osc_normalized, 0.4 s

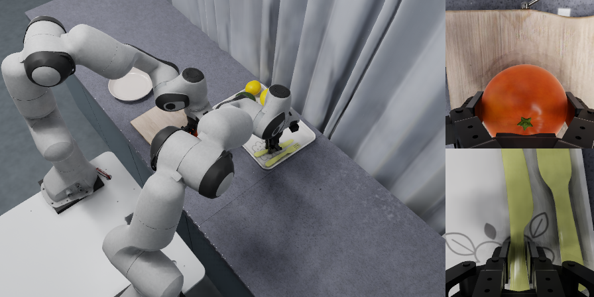R 631 -141 24, 0 0 -100, -29 -96 0, 16. L 450 75 43, 0 0 -100, -100 -1 0, 67. Camera -25 -664 1265, 35 43 -83, 78 -63 0

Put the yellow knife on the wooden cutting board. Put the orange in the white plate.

[0.000, 0.000, 0.000, 0.000, 0.000, 0.000, 0.99, 0.000, -0.002, 0.002, 0.000, 0.000, 0.000, 0.36]
